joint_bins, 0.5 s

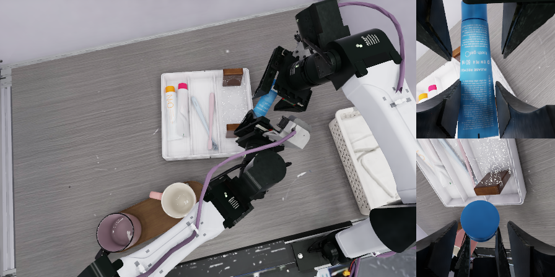R joints 5 104 103 -70 -14 42, 376 -200 201, 31 28 -91, -48 -78 -40, 57. L joints -65 118 85 19 -35 20, 344 -171 185, 86 -48 -18, -51 -74 -44, 39. Camera 151 -18 774, 27 -4 -96, -22 -97 -2

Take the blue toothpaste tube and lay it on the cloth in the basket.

128 129 128 128 129 127 44 128 128 128 128 128 128 0
